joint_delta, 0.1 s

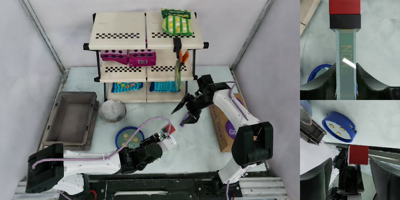R joints 10 96 79 -62 -34 51, 291 -132 166, 6 58 -81, -59 -63 -50, 63. L joints -76 82 44 1 -35 8, 192 -16 119, 72 -48 -50, -69 -57 -45, 28. Camera -129 18 925, 56 -2 -83, -2 -100 1

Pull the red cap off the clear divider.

R525488507451474518501 L495477475534455512472
